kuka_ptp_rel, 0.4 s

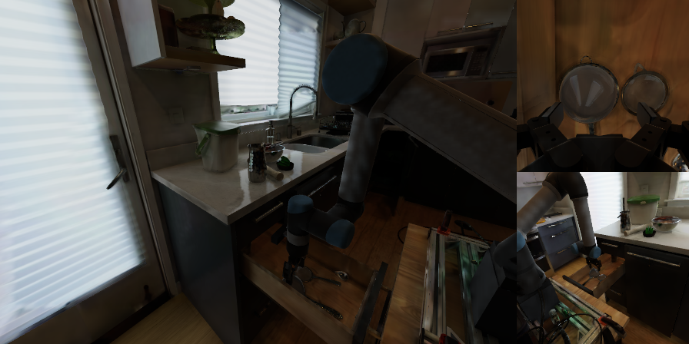R joints -182 -30 118 -177 -90 -7, 488 116 -243, 0 1 -100, 8 -100 -1, 85. Camera 231 582 351, 63 -69 -36, -74 -67 -2

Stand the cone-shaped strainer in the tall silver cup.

PTP_REL {A1 -2.02, A2 1.41, A3 -0.34, A4 -1.07, A5 -0.01, A6 -2.01}
GRIP(84.5)
